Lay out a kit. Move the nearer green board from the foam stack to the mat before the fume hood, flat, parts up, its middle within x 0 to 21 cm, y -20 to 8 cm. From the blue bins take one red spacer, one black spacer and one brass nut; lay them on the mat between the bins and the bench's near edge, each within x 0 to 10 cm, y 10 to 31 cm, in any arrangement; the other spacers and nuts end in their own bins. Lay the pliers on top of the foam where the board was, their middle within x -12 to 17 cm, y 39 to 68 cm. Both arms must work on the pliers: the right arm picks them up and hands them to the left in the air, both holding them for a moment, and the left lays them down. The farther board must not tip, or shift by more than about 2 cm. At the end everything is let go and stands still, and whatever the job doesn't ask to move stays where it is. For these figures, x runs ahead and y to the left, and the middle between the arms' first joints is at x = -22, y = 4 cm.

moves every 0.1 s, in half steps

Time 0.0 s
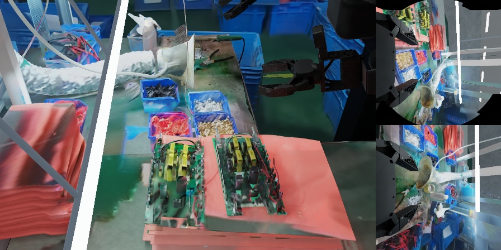C540 R527647577419558494493500600108e650632599 L545645464406525522523502597108e682595438

L484510499498500492460
L468518499495502484460
L448514498493504482460e449554432
L436520497491504478460e425576421
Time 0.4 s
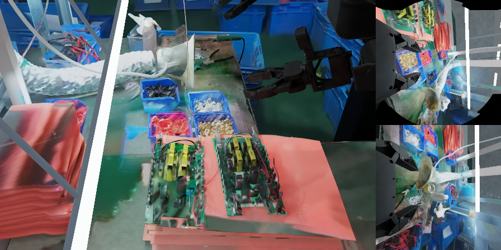C540 R527647577419558494493500600108e650632599 L539652464411540522525501597066e675603432

L432520503489506476468
L428514499489504478478
L424510497489504478490
L422510497489504478500
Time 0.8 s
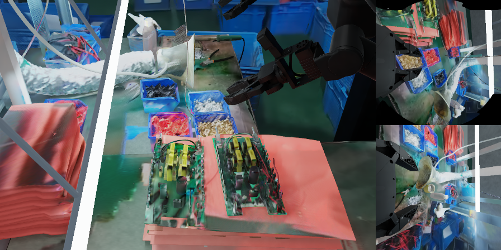C540 R527647577419558494493500600108e650632599 L527660464424561521529503596040e651625426

L418506495491504480500e326590503
L420512495491504480500e321564511
L418514491489504478500
L424518501493504476500
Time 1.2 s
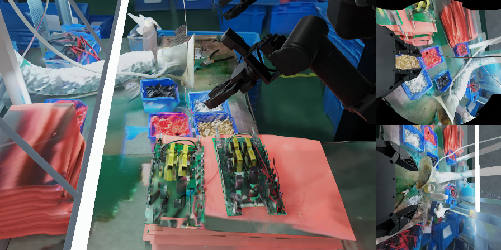C540 R527647577419558494493500600108e650632599 L515665465436575520532503595040e618635425

L422526487489502472500e327454431
L417530485487502467500e328442447
L417532485485502465500e335436471
L422528489487504471500
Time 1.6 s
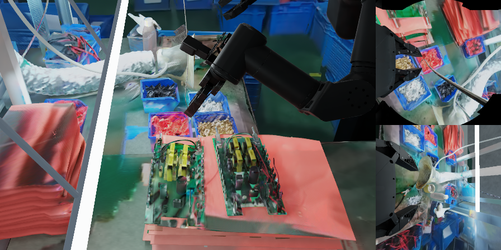C540 R527647577419558494493500600108e650632599 L501672463456589514535503594040e587625417

L432528497489504472500
L438524500491504474500e387426511
L456512494493502486500e430442501
L462508490492502488500
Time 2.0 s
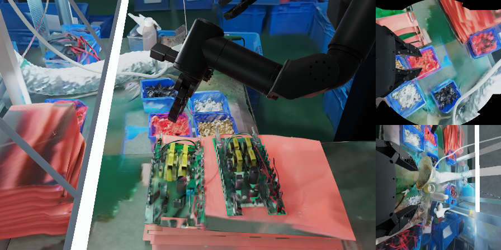C540 R527647577419558494493500600108e650632599 L490677462471595510537502593040e568614420

L468516499495502484500
L466510503496502488500
L472508499496502490500
L482502499496502494500
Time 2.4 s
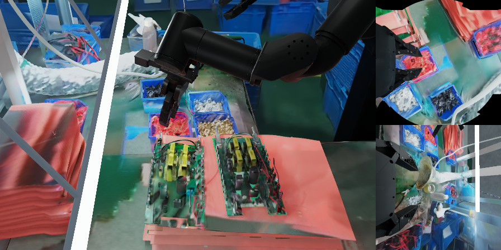C540 R527647577419558494493500600108e650632599 L485680462480598508539500592040e558606425

L486502501496502494500e474462505
L488506502498500494500e472460505
L484504491494500496500
L486504493496500494500
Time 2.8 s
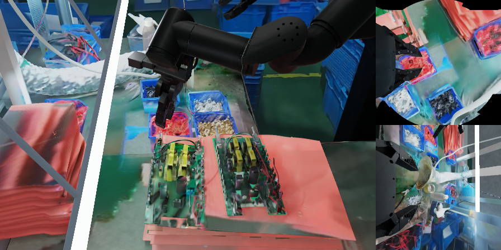C540 R527647577419558494493500600108e650632599 L483681462484599506539500592040e553600427

L486504501498502494500
L486502499498502496500
L492500502e484472507
L496498502e492480500
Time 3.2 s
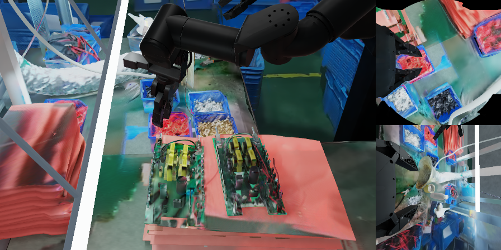C540 R527647577419558494493500600108e650632599 L481682463487599507540499592040e550596430

L496498488
L498500494
hold
hold
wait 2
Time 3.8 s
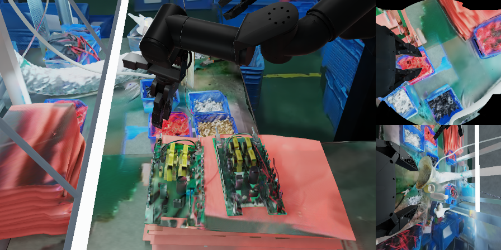C540 R527647577419558494493500600108e650632599 L481682462487599506540500592040e550596429

L496504502500498498483
L494508506500498498483
L494506510500500500488
L494508510
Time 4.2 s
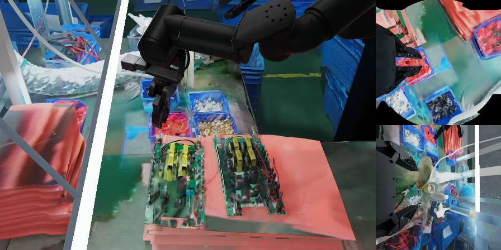C540 R527647577419558494493500600108e650632599 L479683462487599505539500592025e549595431

L494510510e492484508
L496508510500498500500e492482504
L496510496
L496514496
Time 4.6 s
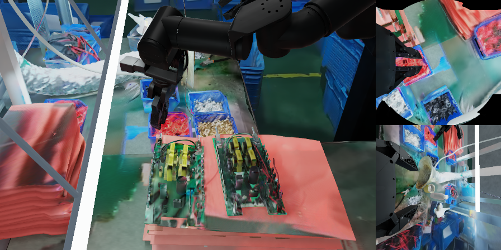C540 R527647577419558494493500600108e650632599 L478685463487599505538500593025e548593432

L498512504
L500510508
L500512506
L502512504e496490502
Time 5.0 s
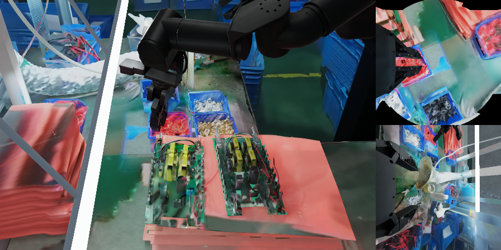C540 R527647577419558494493500600108e650632599 L478688464487599505538500593025e547593433

L502514504e496490502
L498512494
L500512498
L502510504
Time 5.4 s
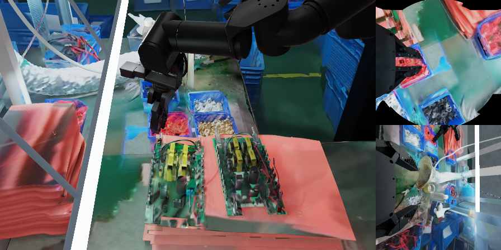C540 R527647577419558494493500600108e650632599 L478690463487599505538501593025e547593433

L502512504
L502512506
L504514506
L500500500
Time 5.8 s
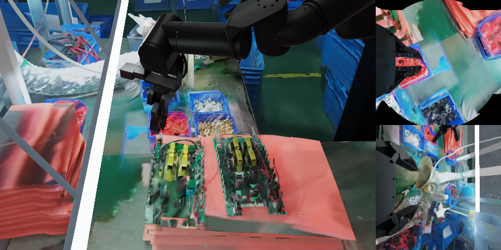C540 R527647577419558494493500600108e650632599 L478690463487599505538500593025e547593434

L500500500
hold
hold
L502498502
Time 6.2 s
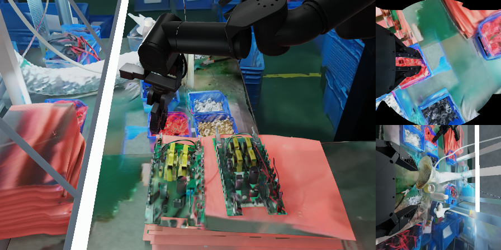C540 R527647577419558494493500600108e650632599 L478690463487599505538500593024e547593434

L502494502
L500494502500500500475
L498496502500500502475
L498498502500500500484
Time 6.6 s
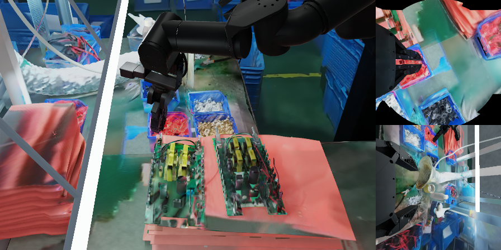C540 R527647577419558494493500600108e650632599 L478690463487599504538501593014e547592433

L500500504502500500486
L500500504502500500486
L502500502500500500486
hold
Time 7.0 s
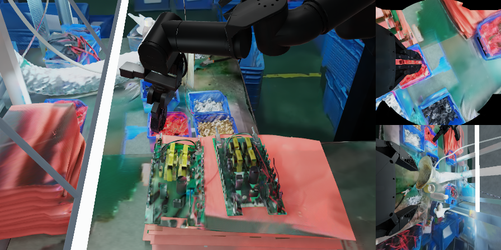C540 R527647577419558494493500600108e650632599 L478690463487599504538501593014e547592433

hold
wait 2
L504480502
L506460502
L516448505502502502490
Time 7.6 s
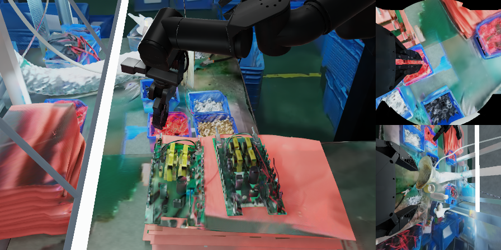C540 R527647577419558494493500600108e650632599 L480685464487599505538501592014e548592431

L528446509502504502490
L548470512500506500490
L559490516e526504453
L567502515500504500490e530504451
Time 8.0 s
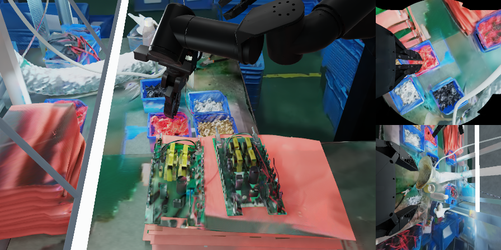C540 R527647577419558494493500600108e650632599 L490679467487599506540500591014e552592422

L566506509498506500490
L567506515500506498490
L567504517500506498490
L567504515
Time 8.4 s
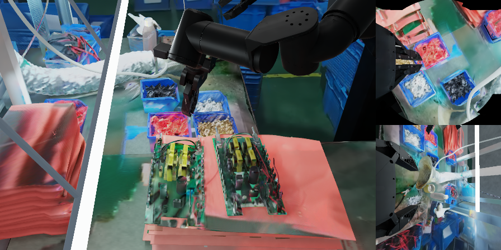C540 R527647577419558494493500600108e650632599 L503679470487599506544500590014e558594414

L567504515500504500490
L569506515500506500490
L569504515
L569504517498504500490
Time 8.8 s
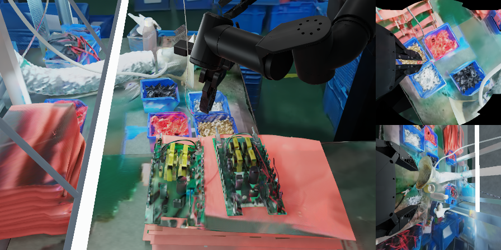C540 R527647577419558494493500600108e650632599 L516679474487599507546500589014e564595408

L567504515498506500490
L569504517500506498490
L569504515
L569504517500504498490
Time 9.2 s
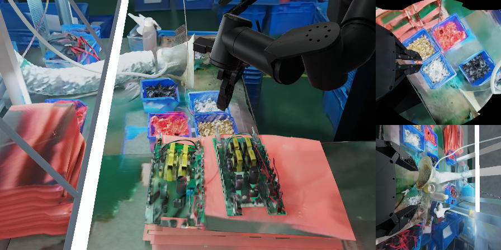C540 R527647577419558494493500600108e650632599 L530679477488599507549500587014e569597405

L569504517500506498490
L565514515
L563526515500504500490
L552546510
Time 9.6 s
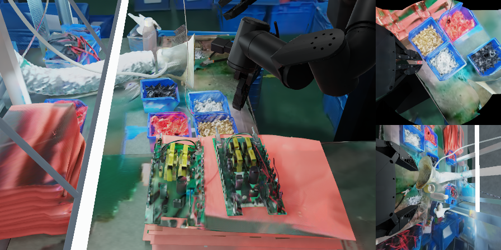C540 R527647577419558494493500600108e650632599 L542683481487599508551500586014e573599403

L536554505500504498490
L522538503
L514532503
L510534502
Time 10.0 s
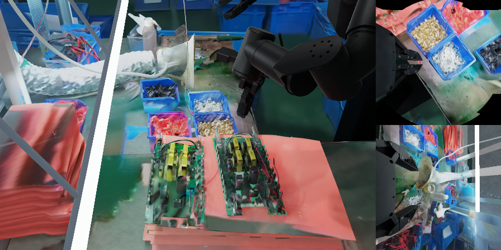C540 R527647577419558494493500600108e650632599 L545691481488599508553500585014e574603404

L512534502
L508526502
L506516502
L504514500
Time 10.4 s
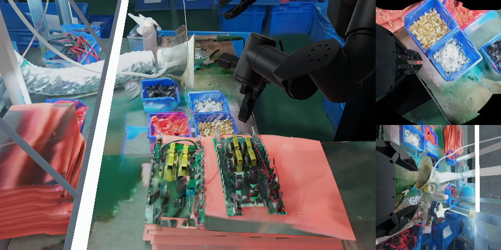C540 R527647577419558494493500600108e650632599 L546695482488599508553499585014e575605405

L502516500
L502518500e506516506
L502518500500502500490e506516506
L502516502
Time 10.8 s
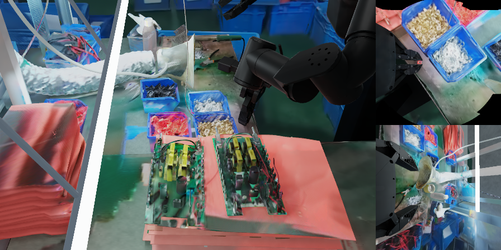C540 R527647577419558494493500600108e650632599 L547698482488599508553499585014e576607405

L502510502
L500504502
L500502500
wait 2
L500502500498500500515
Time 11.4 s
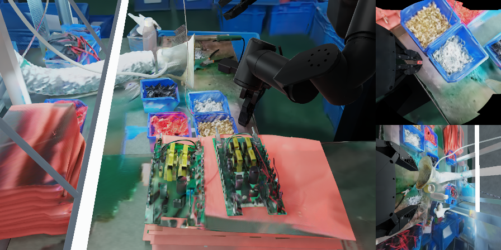C540 R527647577419558494493500600108e650632599 L547699482488599508553500585014e576607406

L500502500498500500515
L500500500500500500512
L500500498500500500505
hold
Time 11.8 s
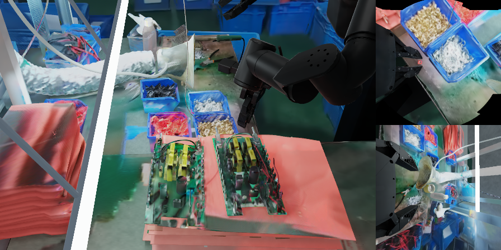C540 R527647577419558494493500600108e650632599 L547699482488599508553500585027e576607406

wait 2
L496478502
L494458504500496502500
L480432505502494506500
L476416507504494506500
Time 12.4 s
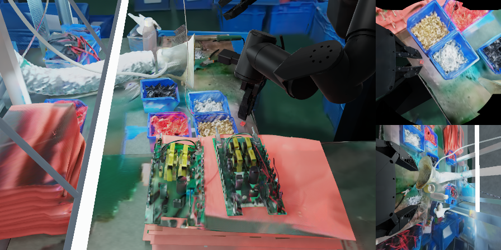C540 R527647577419558494493500600108e650632599 L546690482487599508551500586027e575605405

L453430516504492508494
L439454522504490510494
L457476516502494506495
L457490516502494504500
